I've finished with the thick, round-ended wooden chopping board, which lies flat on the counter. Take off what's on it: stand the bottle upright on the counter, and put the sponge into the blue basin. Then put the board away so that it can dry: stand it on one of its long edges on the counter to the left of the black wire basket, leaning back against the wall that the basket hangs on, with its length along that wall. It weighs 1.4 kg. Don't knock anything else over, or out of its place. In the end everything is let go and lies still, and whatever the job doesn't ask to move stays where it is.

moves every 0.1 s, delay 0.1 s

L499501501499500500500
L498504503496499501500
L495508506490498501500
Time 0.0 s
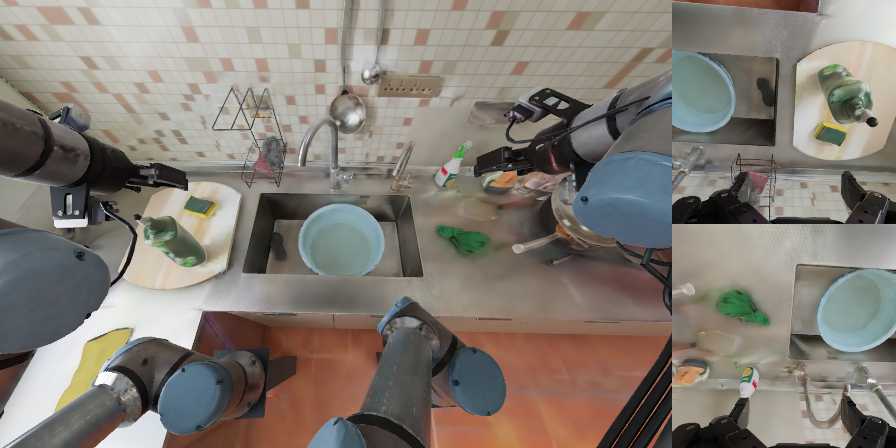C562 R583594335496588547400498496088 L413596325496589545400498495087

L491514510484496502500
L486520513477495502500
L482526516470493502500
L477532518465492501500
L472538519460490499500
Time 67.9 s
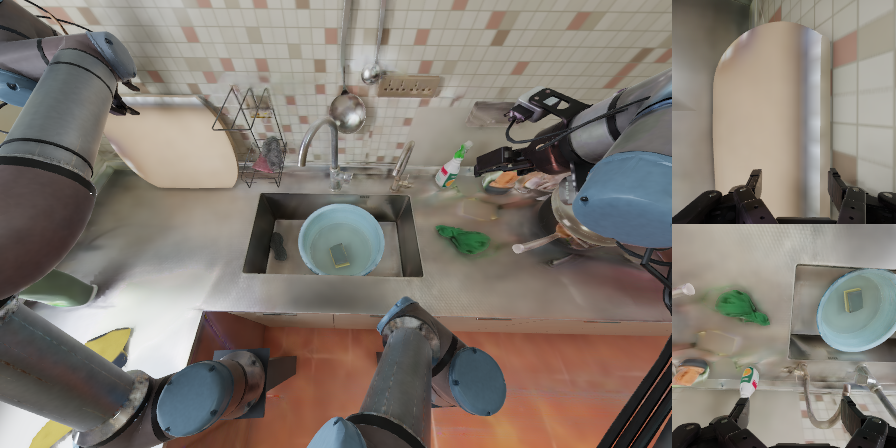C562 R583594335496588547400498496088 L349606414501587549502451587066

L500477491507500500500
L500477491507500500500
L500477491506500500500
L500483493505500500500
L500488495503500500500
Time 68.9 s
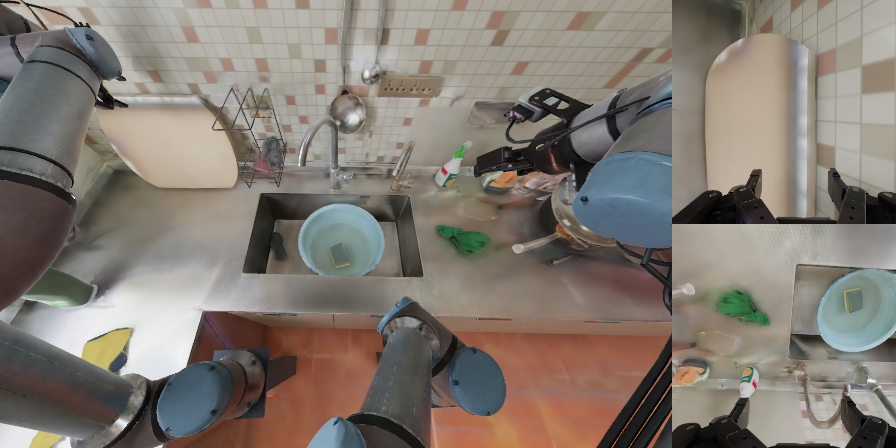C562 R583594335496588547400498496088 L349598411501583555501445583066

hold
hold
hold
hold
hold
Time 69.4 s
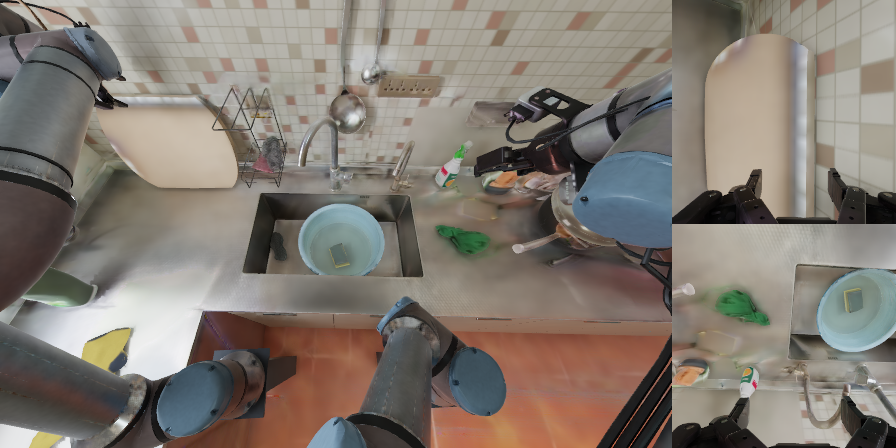C562 R583594335496588547400498496088 L349598411501583556502444583066

hold
hold
hold
hold
hold
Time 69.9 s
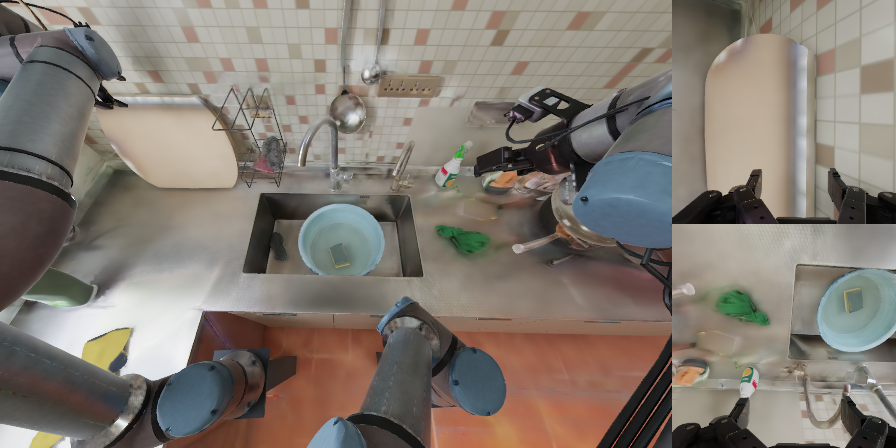C562 R583594335496588547400498496088 L349598411501583556502444583066

done
